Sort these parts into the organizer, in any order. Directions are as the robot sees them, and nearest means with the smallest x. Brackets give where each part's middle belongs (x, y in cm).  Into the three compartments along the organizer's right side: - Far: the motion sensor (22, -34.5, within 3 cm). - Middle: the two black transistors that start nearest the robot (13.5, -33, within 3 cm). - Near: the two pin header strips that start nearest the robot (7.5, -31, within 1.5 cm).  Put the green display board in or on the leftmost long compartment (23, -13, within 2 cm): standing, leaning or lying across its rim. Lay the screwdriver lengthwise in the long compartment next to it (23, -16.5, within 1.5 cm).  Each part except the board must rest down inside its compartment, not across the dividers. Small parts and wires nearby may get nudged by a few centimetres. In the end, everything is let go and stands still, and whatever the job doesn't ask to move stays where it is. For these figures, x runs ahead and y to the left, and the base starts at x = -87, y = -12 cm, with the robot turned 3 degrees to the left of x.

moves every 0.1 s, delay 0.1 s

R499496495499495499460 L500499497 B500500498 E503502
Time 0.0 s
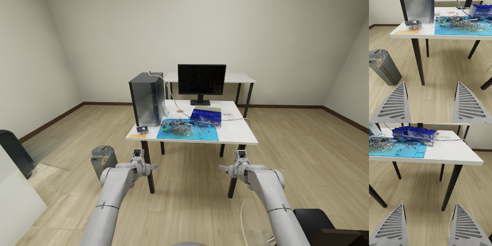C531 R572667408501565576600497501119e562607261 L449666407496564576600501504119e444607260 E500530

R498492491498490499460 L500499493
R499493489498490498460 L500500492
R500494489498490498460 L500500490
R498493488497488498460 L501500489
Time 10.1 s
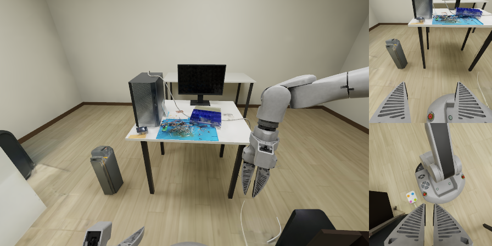C529 R557621337490597476409500541020e620515298 L447644320498565576600501501119e438562175 E500530

B521501504
B521501504
B521501504
B521501504
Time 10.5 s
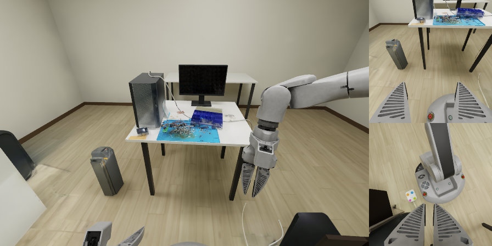C530 R558623335490597476409500541020e621518296 L449647318498565576600501501119e439564173 E500530

B521501504
B521501504
B521502504
B522502504
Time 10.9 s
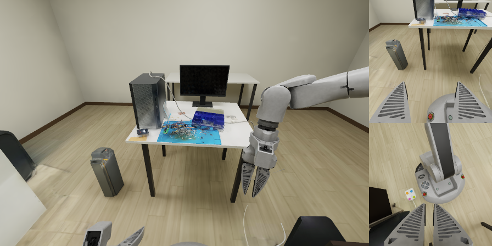C530 R558625331489597476409500541020e620519292 L448648315498565576600501501119e438566170 E500530

B522502504
B522502504
B522502504
B521502504
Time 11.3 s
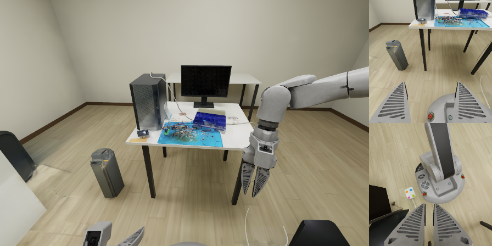C530 R554624334489597476409500542020e616518295 L444647318499565576600501500119e433565173 E500530

B521502504
B521503504
B521503504
B521503504
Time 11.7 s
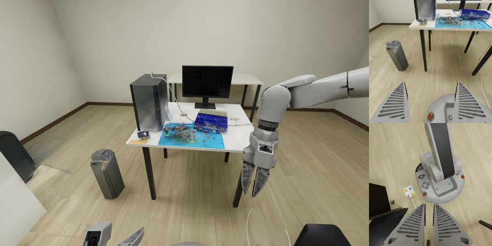C530 R557620335490597476409500541020e621514296 L448643318498565576600501502119e439561172 E500530

B521502504
B521502504
B521502504
B522502504
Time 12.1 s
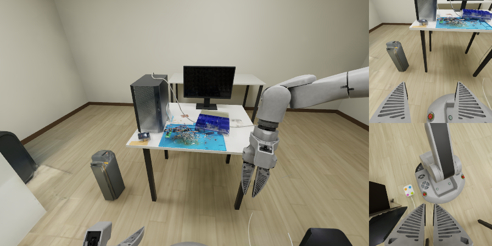C530 R558624335489597476409500541020e621518296 L449647319498565576600501501119e439564174 E500530

B522502504
B522502503
B522503504
B521503504
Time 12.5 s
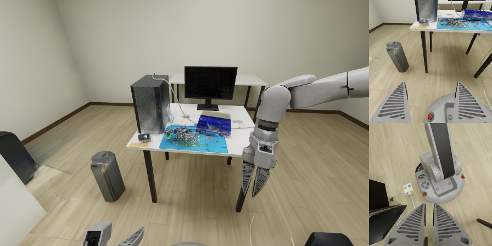C530 R557621338489597476409500541020e620515299 L448644321499565576600501501119e438562176 E500530

B521503504
B521502504
B521502504
B521502504
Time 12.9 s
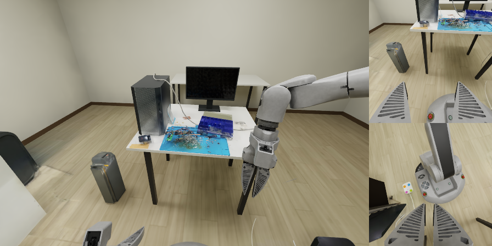C530 R556627334489597476409500541020e619521295 L447650317498565576600501501119e437568172 E500530

B522502504
B522502504
B522502504
B521503504
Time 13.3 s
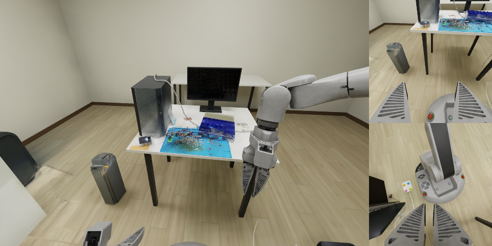C529 R552620334489597476409500541020e615514295 L443643317498565576600501501119e433561172 E500530

B521503504
B521503504
B521502503
B522502504
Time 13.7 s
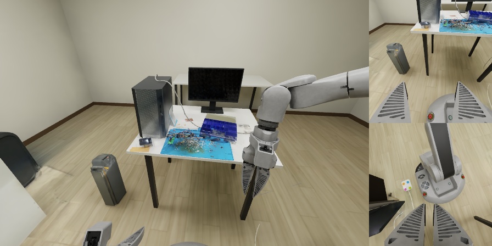C530 R558623338490597476408500540020e622517300 L449647321498565576600501502119e441564176 E500530

B522502504
B522502504
B521502504
B521502504
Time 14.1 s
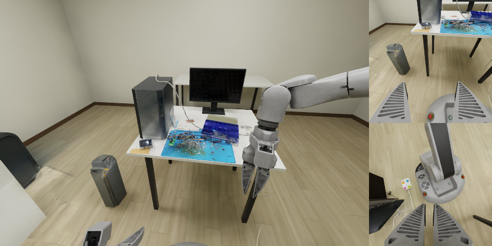C530 R557624333490597476408500540020e620518295 L448647316497565576600501502119e439565170 E500530

B521503504
B521503504
B522503504
B522502504
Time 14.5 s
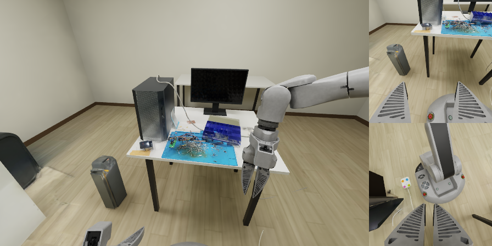C530 R558628335489597476409500541020e622522296 L449651317498565576600501502119e440569172 E500530

B522502504
B522502504
B521502504
B521502504
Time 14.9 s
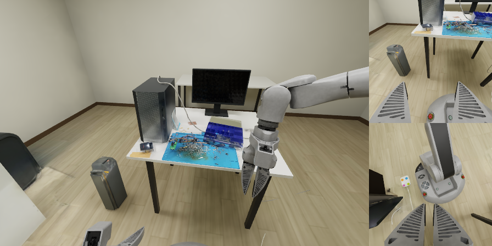C529 R558620339490597476409500541020e621514301 L448643322498565576600501502119e439561177 E500530

B521502504
B521502504
B522503504
B522503504
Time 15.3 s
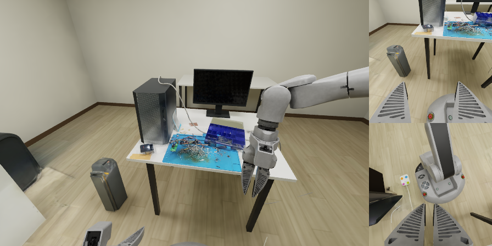C530 R562621340490597476408500539020e626515302 L453644321497565576600501503119e446562176 E500530

B522503504
B522502504
B521502503
B521502503
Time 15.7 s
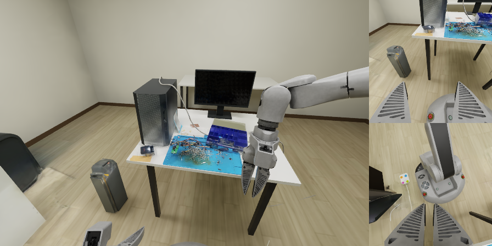C529 R557621335489597476409500541020e620515297 L448645318498565576600501501119e438562173 E500530

B521502504
B521502504
B522502504
B522502504
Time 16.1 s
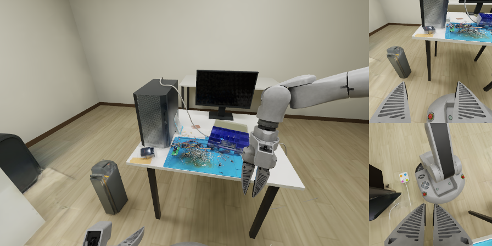C530 R558625337490597476408500540020e621519298 L448648319498565576600501502119e440566174 E500530

B522502504
B522503504
B521503504
B521503504
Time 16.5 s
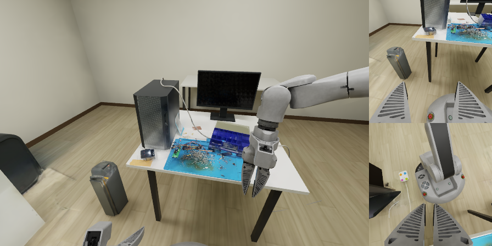C530 R562621335490597476408500540020e625515296 L452644317498565576600501502119e444562172 E500530

B521502504
B521502504
B522502504
B522502504
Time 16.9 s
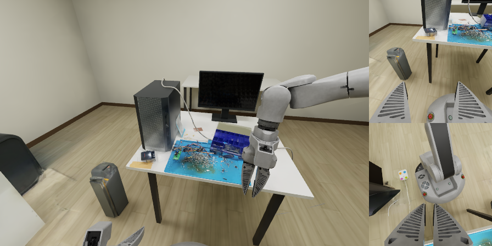C529 R557619336489597476409500541020e620513297 L448643319498565576600501501119e438560174 E500530

B522502504
B522502504
B521502504
B521502504
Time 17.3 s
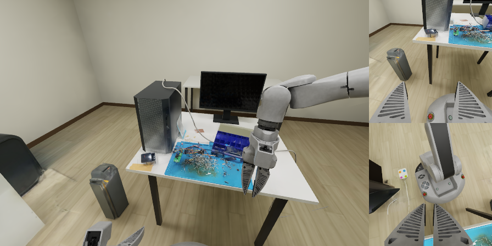C529 R560622339489597476409500541020e623516300 L451645322498565576600501501119e441563177 E500530

B521503504
B521503504
B522503504
B522502504
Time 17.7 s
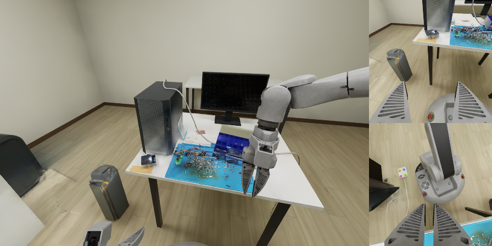C530 R558622336489597476409500541020e621516297 L448645320498565576600501501119e438563175 E500530

B522502504
B522502504
B522502504
B521502504
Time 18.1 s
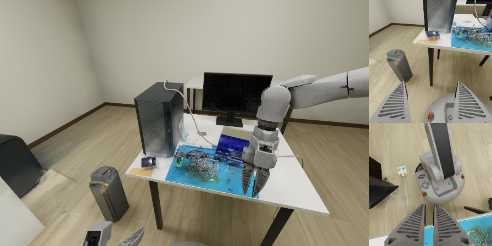C529 R556619333489597476409500541020e619513294 L447642316498565576600501501119e437560171 E500530

B521502504
B521502504
B521502503
B522502504
